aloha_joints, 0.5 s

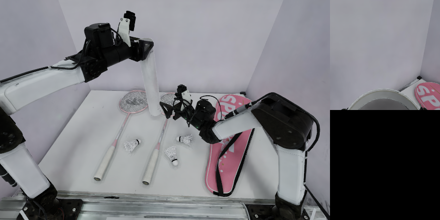R joints 44 115 57 63 0 0, 397 -11 219, 71 69 10, -70 72 0, 93. L joints -35 97 96 2 3 -1, 446 94 452, 80 -60 1, -60 -80 0, 65. Camera -177 1 658, 75 1 -66, 3 -100 1
[-0.607, 1.691, 1.673, 0.027, 0.048, -0.019, 0.70, 0.769, 2.012, 1.003, 1.097, 0.005, -0.003, 1.00]

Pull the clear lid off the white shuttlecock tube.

[-0.638, 1.828, 1.736, 0.056, 0.005, -0.017, 0.59, 0.769, 2.012, 1.003, 1.097, 0.005, -0.003, 1.00]
